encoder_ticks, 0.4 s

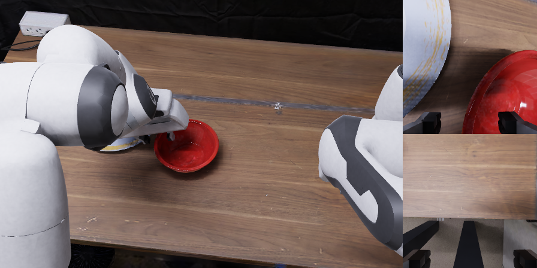R joints -1 -38 0 -159 0 120 44, 324 -254 293, -4 -1 -100, 1 -100 1, 78. L joints 2 32 -6 -119 -34 149 72, 578 190 54, 2 -34 -94, 0 -94 34, 54. Camera -184 -5 1067, 61 7 -79, 11 -99 0
2040,1620,2050,236,2043,3410,2550,78,2073,2417,1985,697,1660,3739,2869,54

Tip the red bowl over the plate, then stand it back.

2040,1620,2050,236,2043,3410,2550,78,2072,2309,2020,666,1711,3644,2829,56
